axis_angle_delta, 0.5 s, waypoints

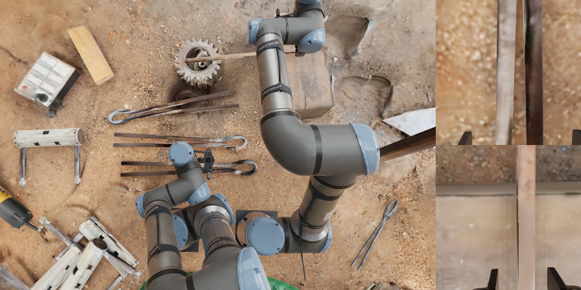R 691 -287 187, 0 -14 -99, 100 5 -1, 47. L 241 116 33, -1 0 -100, -100 -4 1, 87. Camera 77 -3 1245, 21 1 -98, 3 -100 0

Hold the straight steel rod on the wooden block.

right position: 0.3 0.3 -0.9; rotation: 0.02 -0.95 -0.32 0.1; gripper: 4.0
left position: 0.0 0.0 0.0; rotation: 0.56 -0.55 -0.62 0.1
